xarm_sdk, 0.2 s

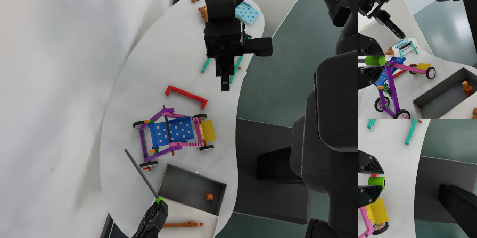R 237 -168 203, -22 13 -97, -15 97 17, 20. L 360 245 310, -22 -80 -55, 60 34 -72, 18. Camera 329 160 963, 5 -23 -97, -98 -21 0
right.set_servo_cartesian([236.7, -168.1, 203.4, 170.2, -11.2, -169.1])
right.set_gripper_position(155)
left.set_servo_cartesian([360.0, 245.0, 309.8, -127.4, 24.2, 147.6])
left.set_gripper_position(139)

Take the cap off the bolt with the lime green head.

right.set_servo_cartesian([229.2, -174.4, 176.1, 171.8, -11.9, -168.9])
right.set_gripper_position(0)
left.set_servo_cartesian([375.3, 253.3, 309.7, -132.5, 24.9, 144.5])
left.set_gripper_position(0)
